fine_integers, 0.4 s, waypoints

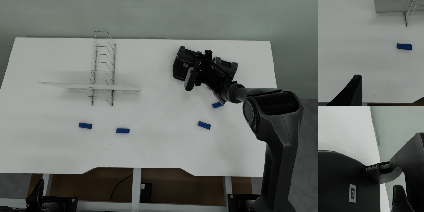R 533 -155 105, 82 44 -37, 48 -17 86, 38. L 88 309 302, 78 3 -62, -1 -100 -6, 100. Camera 105 -23 829, 31 0 -95, -1 -100 0
53345,-15511,10532,15585,17288,14907,3775,8842,30857,30195,-27879,552,-13425,9980

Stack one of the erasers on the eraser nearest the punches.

42828,-19386,11970,19554,18108,10396,4172,8846,30850,30203,-27880,552,-13430,9980
